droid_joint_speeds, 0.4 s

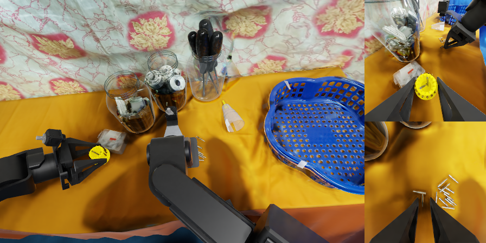R joints -43 2 64 -69 -38 -47 67, 512 27 16, 38 6 -92, 16 -99 0, 23. L joints 23 -40 -29 75 39 -41 -18, 482 222 59, 53 -70 -47, -79 -61 1, 45. Camera 309 -53 488, 54 14 -83, 11 -99 -10

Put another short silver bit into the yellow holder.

[0.01, -0.01, -0.01, 0.05, -0.02, 0.04, -0.05, 0.76, 0.00, 0.00, 0.00, 0.00, 0.00, 0.00, 0.00, 0.67]
